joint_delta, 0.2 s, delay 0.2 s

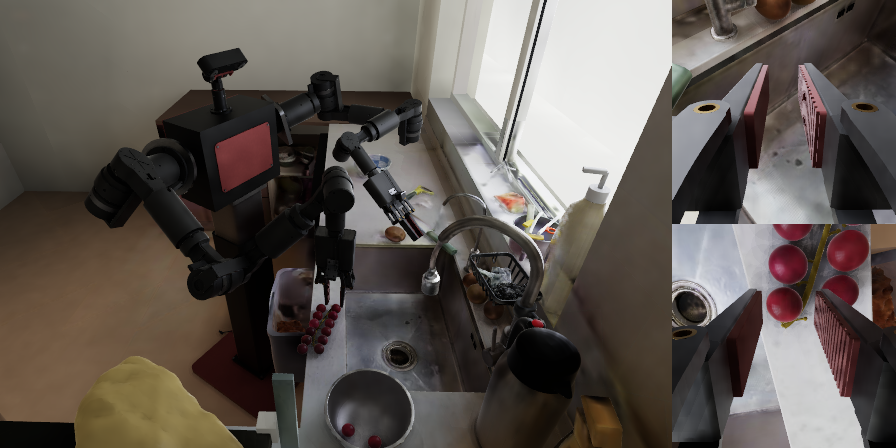R joints -34 74 88 -85 37 132 108, 492 -189 52, 0 -1 -100, -93 -37 1, 32. L joints 4 55 -5 -118 -32 88 -106, 568 137 102, 78 -14 -61, -14 -99 4, 18. Camera 929 -826 824, -46 68 -57, 83 56 0

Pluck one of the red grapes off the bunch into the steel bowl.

R500500500500500500500502 L418519708520681283428502
